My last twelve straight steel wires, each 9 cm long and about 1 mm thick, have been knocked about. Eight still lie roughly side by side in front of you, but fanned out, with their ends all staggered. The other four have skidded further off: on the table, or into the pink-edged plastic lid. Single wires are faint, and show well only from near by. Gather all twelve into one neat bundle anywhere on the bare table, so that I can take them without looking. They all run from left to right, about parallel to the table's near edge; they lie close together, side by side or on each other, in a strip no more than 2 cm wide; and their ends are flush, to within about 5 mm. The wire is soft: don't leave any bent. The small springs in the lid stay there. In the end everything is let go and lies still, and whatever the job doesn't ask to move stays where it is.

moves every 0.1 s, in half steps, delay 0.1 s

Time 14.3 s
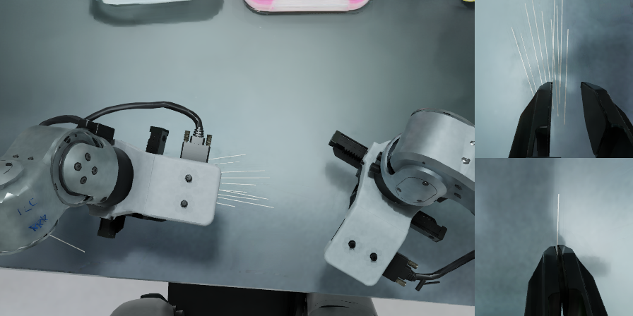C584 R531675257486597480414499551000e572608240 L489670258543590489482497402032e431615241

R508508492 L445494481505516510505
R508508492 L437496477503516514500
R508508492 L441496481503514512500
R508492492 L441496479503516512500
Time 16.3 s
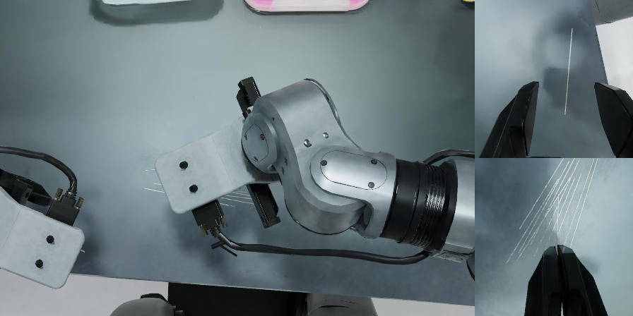C584 R502671266479597490465502594000e550619249 L457668250519598489461498408045e421595228

R476498509502516500500
R477496513502514502500
R471494514502514502500
R475492515504514502500
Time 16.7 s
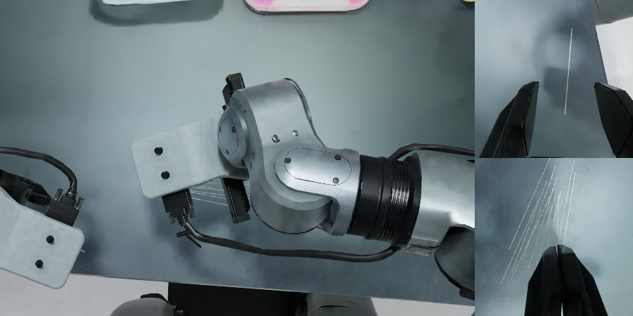C584 R498672267479597491475504597000e545620251 L457668250519597489461498408045e421595228

R477492513504512502500
R479492511504510502500
R479492513504508502500
R479492513504508502500
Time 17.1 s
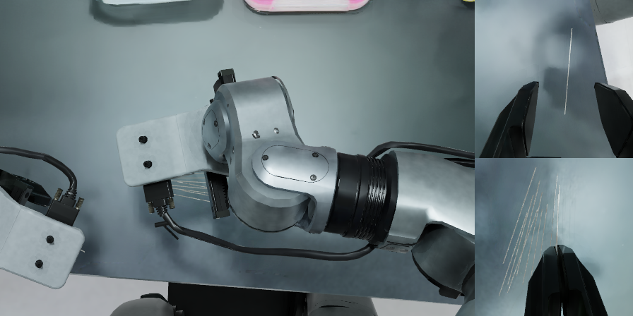C584 R495672268479597492483504598000e541620251 L457668250519598489461498408045e421595228

R483492513504506502500
R489492511504504502500
R490492509
R490492507504498504500
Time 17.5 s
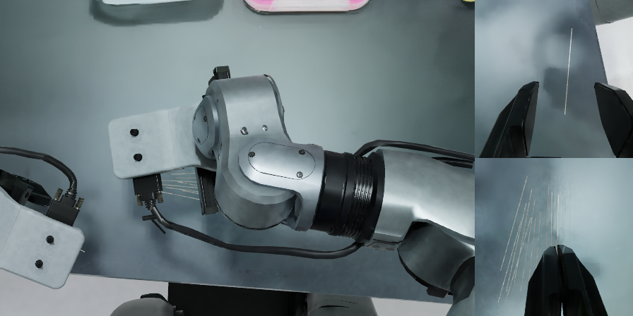C584 R494672269479598493486504599000e539620251 L457668250519598489461498408045e421595228

R490492507504498504500
R490492507504498504500
R492494504
R494496502
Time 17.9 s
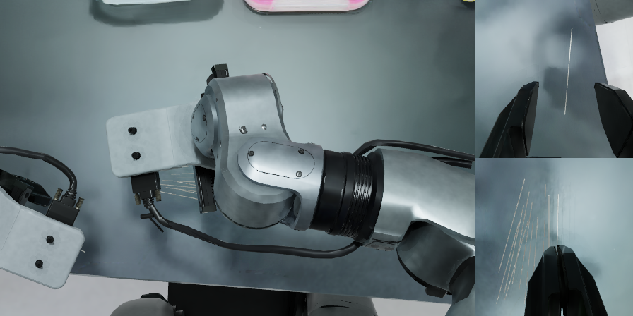C584 R493671270478597494486503599000e539620251 L457668250519598489461498408045e421595228

R496496502
hold
hold
hold
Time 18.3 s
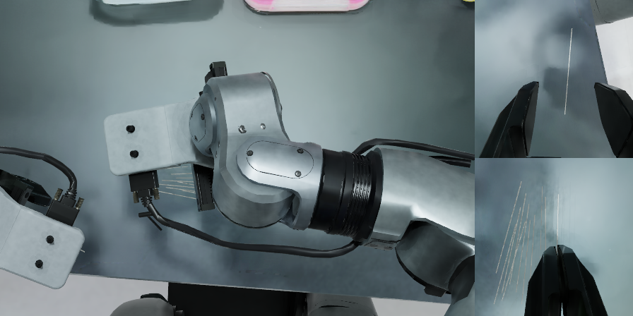C584 R493671270478597495486502599000e539620251 L457668250519598489461498408045e421595228

hold
R502514494 L502512498500502500469
R501526490 L502522494502504500469
R502528492 L504530492502506500482
R504522498 L504532494
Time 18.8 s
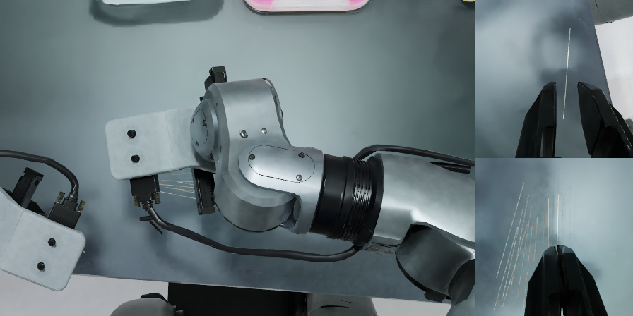C584 R492673269477597495486502599000e539621250 L457670249519598489460498408016e421596228

R508516500 L506528498
R506510498 L502522498
R506508498500500498514 L502514500
R506508498500500498509 L500510500
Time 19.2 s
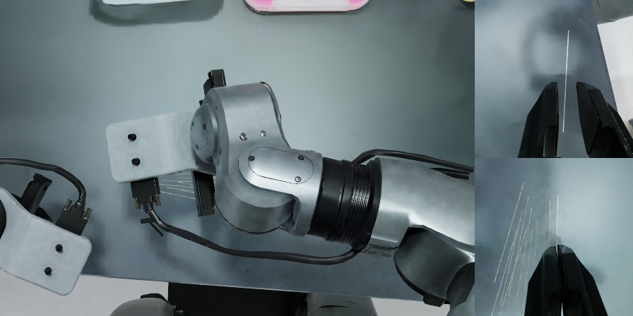C584 R492674269476597495485501599002e539622250 L457674249519598489458498409015e421599229

R510494497500500498506 L502508500500502500485
R512480499 L504506498500502500485
R530458494498504498536 L502502500
R541446488498506500536
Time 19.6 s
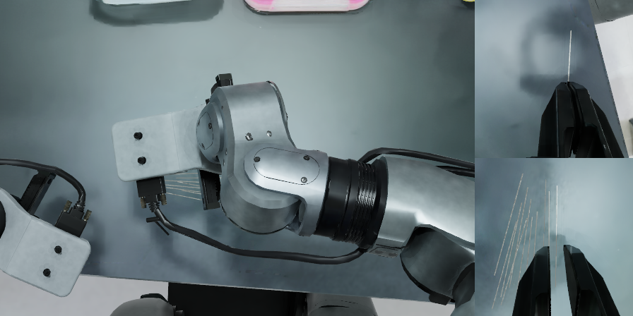C584 R494673269478597496486501599016e541621250 L457674248519598488457498410000e421599229

R541450486500508502523
R543456484500508504505
R557464483500510502500
R555472483500508502500
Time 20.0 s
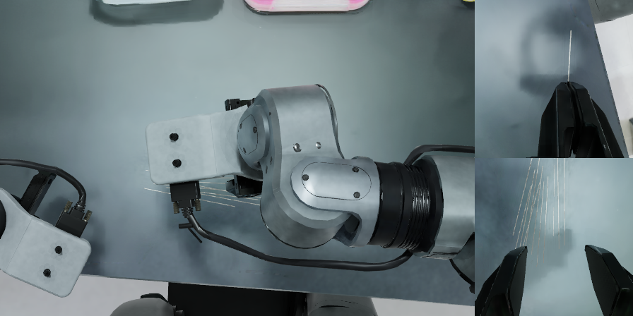C584 R504665268478598497491501600045e549618250 L457674248519598488457498410000e421599228

R555476481500506504500 L502488500
R563478483500508504500 L502474500
R559480485500508502500 L506468500
R555480483500506504500 L536474506498494498500
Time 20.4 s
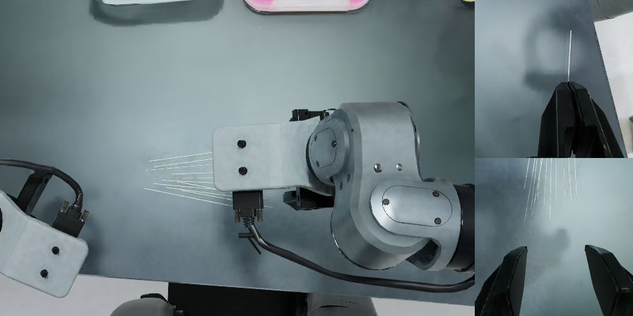C584 R516662265479598498498502600045e560616246 L456672249518598490457499410000e421598228

R561482481500506504500 L563484511498488498500
R561486485500508502500 L567490508498486498500
R555486485500504504500e551470451 L563492509500484500500
R563488485500506504500e553466441 L567494510500482502500
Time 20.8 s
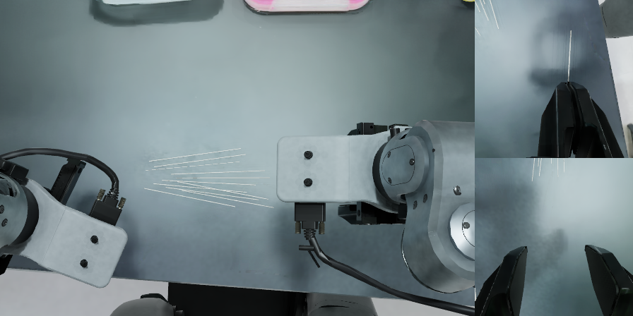C584 R528660262478598499504502600045e570613238 L466669250520598491463499407000e423603232

R559490483500506504500 L563494513500484502500
R526490493 L559494513498482504500
R504490502 L557496511498484502500
R498494502 L556498507498486502500
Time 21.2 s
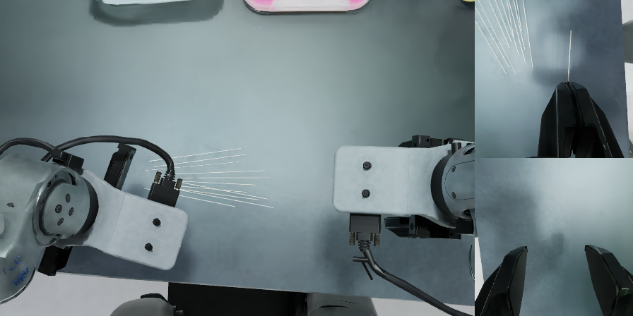C584 R537659260477597500507502600045e577609230 L479669253521597493472499404000e429612240

L528500504498490504500
L526498507500492502500
L525498509500492502500
L532496506500494500500
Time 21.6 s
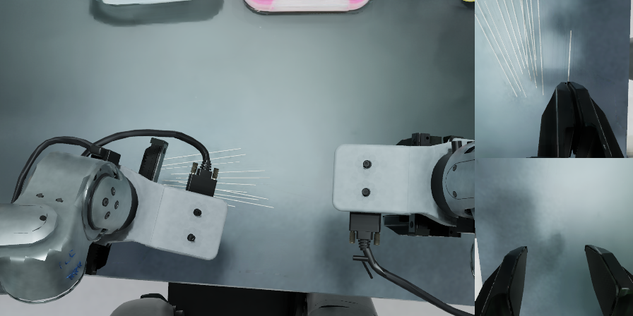C584 R536658260477597500507502600045e577609230 L485669253520598493478497403000e436617245

L526496509502494500500
L520496507
L518496507502496500500
L521496509
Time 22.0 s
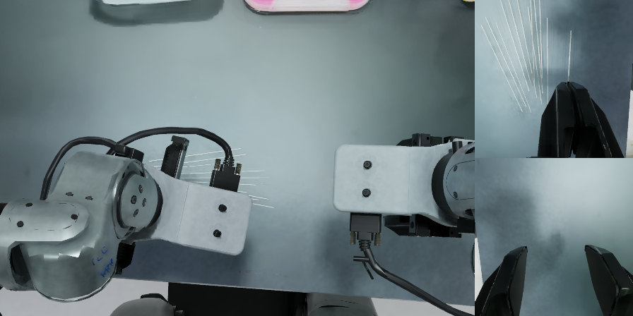C584 R536658260476597500507502600045e577609230 L489669254520598493481497402000e440620247

L521496509502496500500
L521496509
L516494505
L510494505
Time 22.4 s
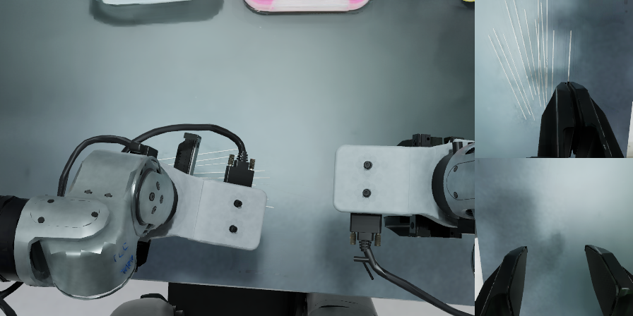C584 R536658260477597500507502600045e577609230 L492669255520598494483497401000e444622249

L506494504
L506494504
L506494504
L506494504
L506496502
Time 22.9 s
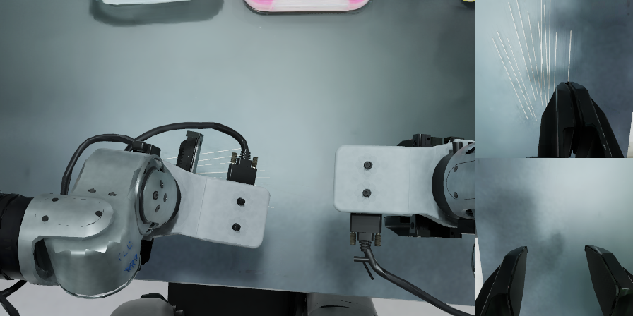C584 R536658260477597500507502600045e577609230 L492669255519598494483497401000e444622249

L504498500
hold
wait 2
L502510506
L503522514
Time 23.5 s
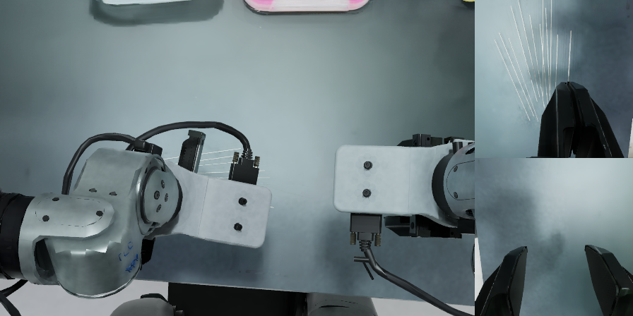C584 R536658260477597500507502600045e577609230 L493669255520598494483498401000e444622249

L501526510
L498522504
L500512500
L498508500
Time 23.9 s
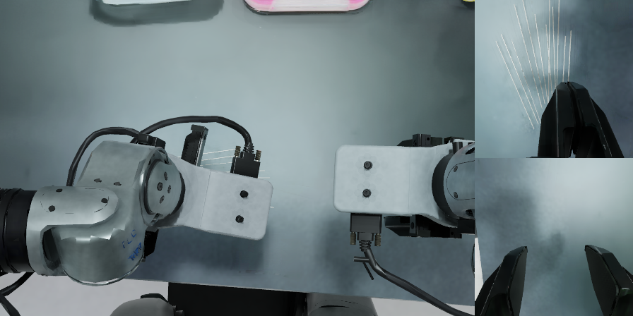C584 R536658260477597500507502600045e577609230 L493672257521598494483498402000e444622249

L498506498500498500514
L498506498500498500509
L492490502500498500505
L490474505
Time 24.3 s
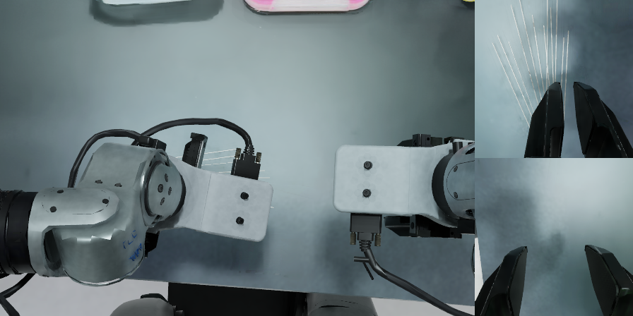C584 R536658260477597500507502600045e577609230 L493672256521598494483498401010e444622248

L499470512498492494540
L511474515495486486540
L513484517495484484540
L511490515497488486540
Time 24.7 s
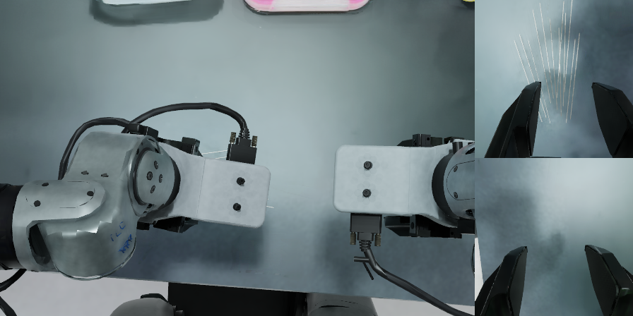C584 R536658260477597500507502600045e577609230 L494668259526596495488499401047e443621249

L509496514497490490529
L509496514497490490512
L507498512498492492500
L506498506498496494500
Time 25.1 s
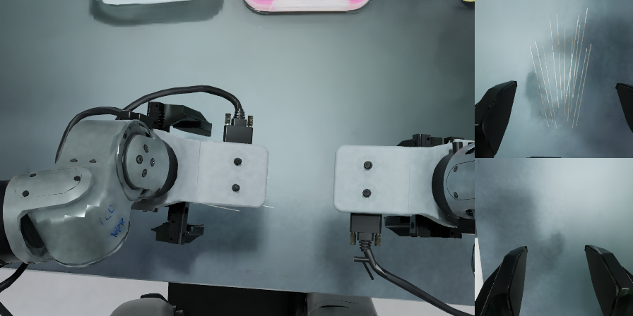C584 R536658260477597500507502600045e577609230 L496667262532595496494498400081e443622247

hold
hold
L500502496
L500502496
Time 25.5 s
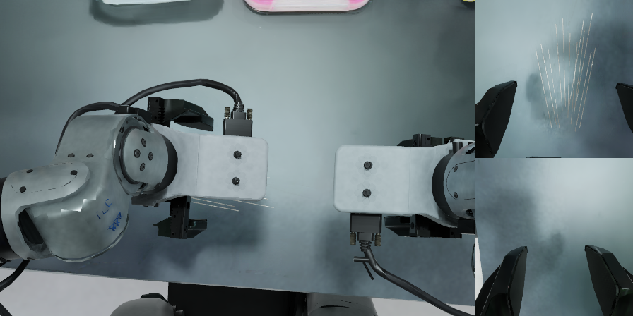C584 R536658260477597500507502600045e577609230 L496666262534594496495498400081e443622247

hold
hold
hold
L498514498500498500486
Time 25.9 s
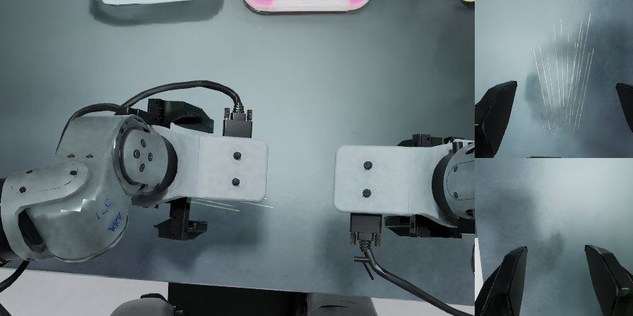C584 R536658260477597500507502600045e577609230 L496666262534594496495497400081e442623247

L494526498500498500486
L494534498500500500492
L492534500
L492530502
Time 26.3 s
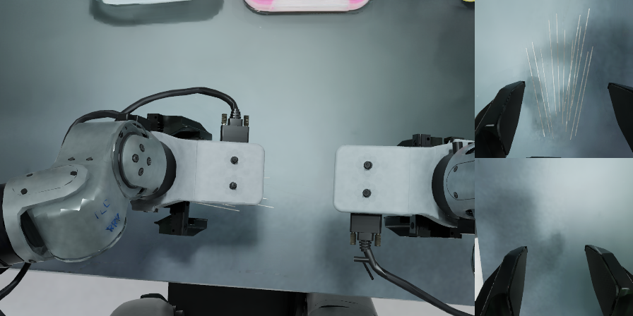C584 R536658260477597500507502600045e577609230 L496670261535593494495496400068e442624245

L494526502
L496516504
L498508502
L496506500500500504460
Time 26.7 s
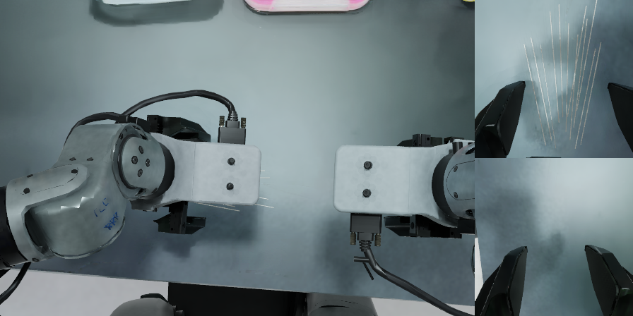C584 R536658260477597500507502600045e577609230 L496674261536593495495497400068e441625244

L496506498500500504460
L496506494498500504460
L496506494498500502479
L496504496500498502491
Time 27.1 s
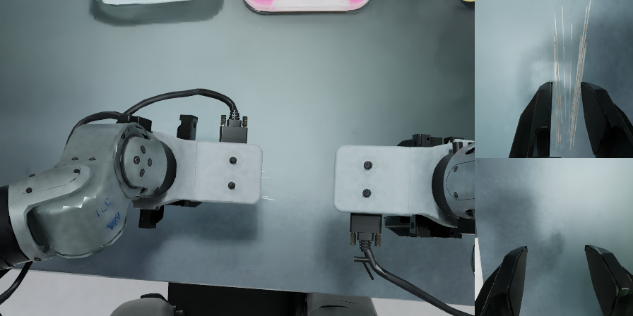C584 R536658260477597500507502600045e577609230 L496674262535593496495498400019e442625244

L494504498
L494504498
L496504498
L496504498
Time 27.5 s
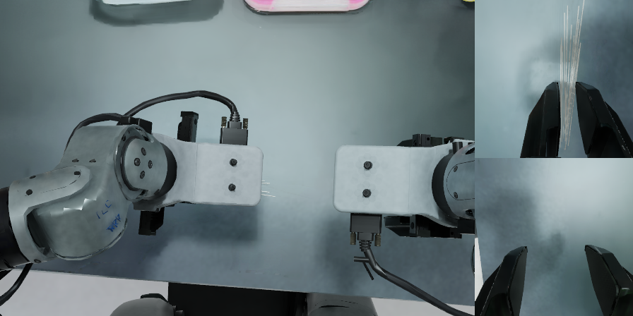C584 R536658260477597500507502600045e577609230 L496674262535593496495498400014e442625244

L496500498498500502505
L496496498498500502505
L496486498498500502514
L498476498500500500512
L500472502501500482522
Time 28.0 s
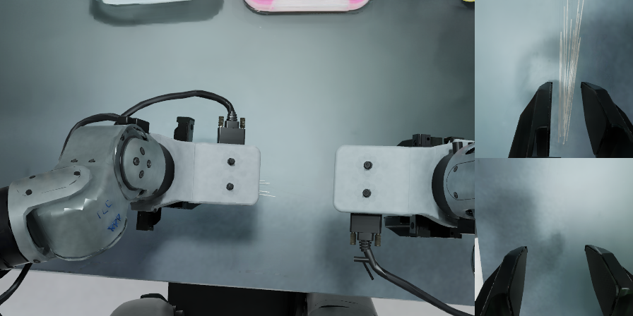C584 R536658260477597500507502600045e577609230 L495673261533594496496497400026e441625243

L500472506500500466517
L502474506500502454509
L511468511501504448500
L507468514503502448500
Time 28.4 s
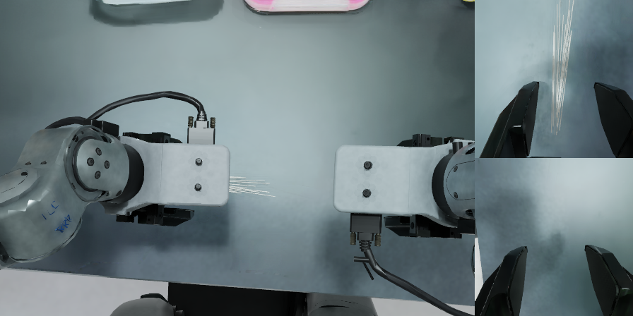C584 R536658260477597500507502600045e577609230 L493671260548587493497494400045e435624237

L507468514503502448500
L507472514506502464500
L507478514507502480500
L507484510506502492500
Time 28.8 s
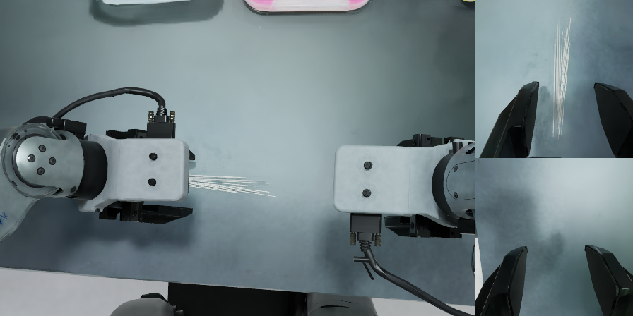C584 R536658260477597500507502600045e577609230 L493669261568573493495495400045e430623231

L504490506
L502492504
L502492504
L502492504
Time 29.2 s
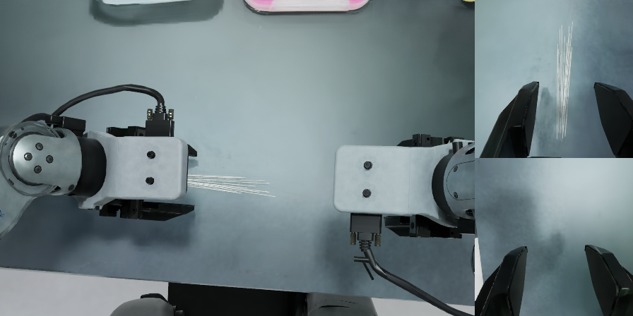C584 R536658260477597500507502600045e577609230 L493668261569572494495496400045e430623231

L502496502
L500496502
hold
L530504496500502494460
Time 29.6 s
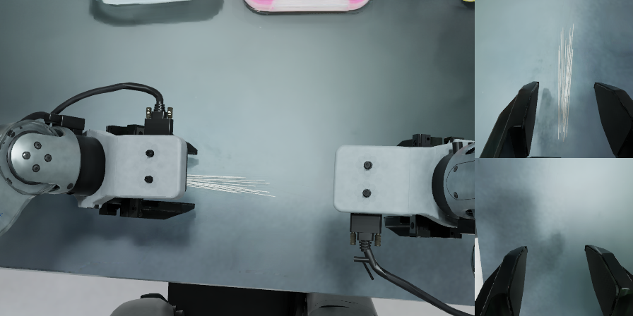C584 R536658260477597500507502600045e577609230 L493667262569572494495497400045e431623231

L560512493499502490460
L552516491500502492470
L552520491498500494490
L562522491497502490500
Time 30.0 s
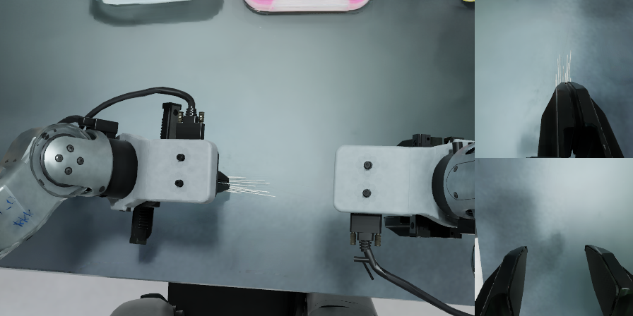C584 R536658260477597500507502600045e577609230 L501668261574567493493496400000e435627232

L555516489499502490500
L552520491500502492500
L563520489499502490500
L555516489500502492500
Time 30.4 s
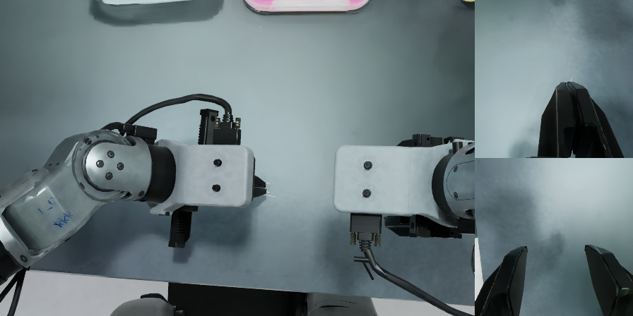C584 R536658260477597500507502600045e577609230 L512670259578562491492496400000e440631233

L522524493
L506526496
L498518496
L488512497
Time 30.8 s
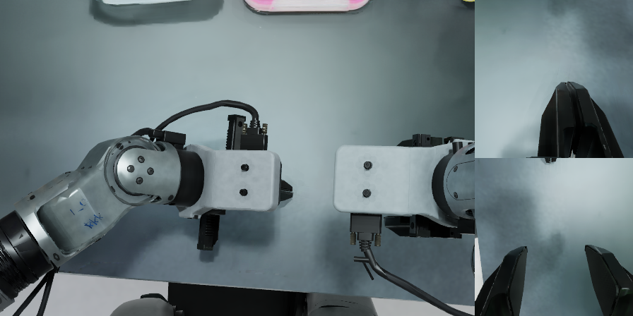C584 R536658260477597500507502600045e577609230 L516673259580560492492497400000e444633233

L468510496
L454508500
L442510501
L440510501
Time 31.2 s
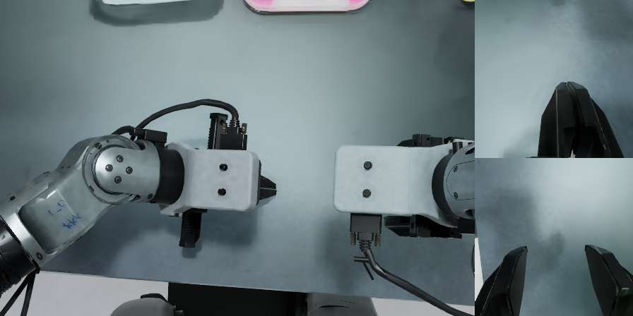C584 R536658260477597500507502600045e577609230 L511673260580559492491498400000e441632232

L454510498e483496483
L470508498e491500484
L484508497
L490508499
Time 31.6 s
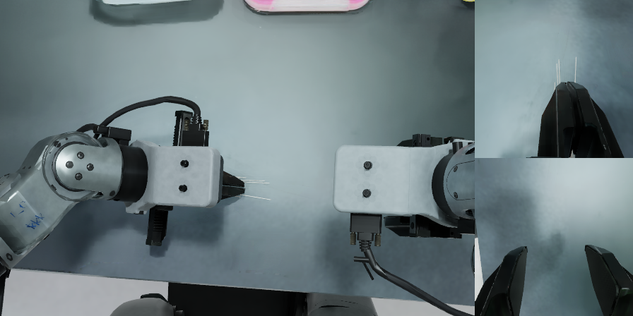C584 R536658260477597500507502600045e577609230 L504673260581559492492497400000e438631230

L506498496
L520486495
L548488497
L572496502
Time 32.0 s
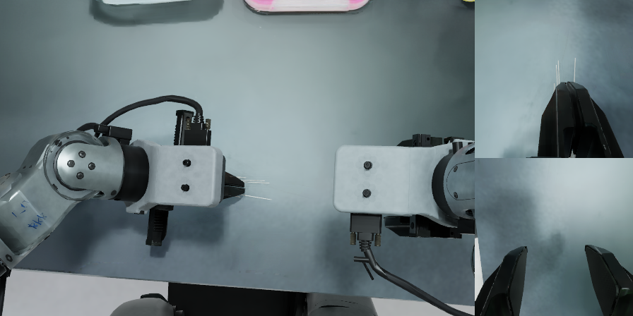C584 R536658260477597500507502600045e577609230 L506672260580560492492497400000e438631230

L568506500
L532520498
L508530496
L494522496
